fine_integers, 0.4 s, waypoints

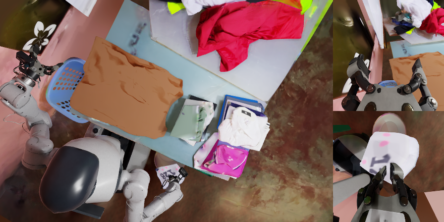R -121 -504 -154, 1 -1 -100, -51 -86 0, 9. L 454 339 380, 92 -27 -27, -28 -96 -1, 121. Camera 489 -197 1419, -10 -5 -99, 35 -94 2
-12078,-50390,-15431,30253,-8227,153,939,45402,33901,37955,23584,-3507,17878,12060

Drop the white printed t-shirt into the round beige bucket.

-12768,-50245,-24864,29619,-8890,-213,0,45402,33901,37955,23584,-3507,17878,12060
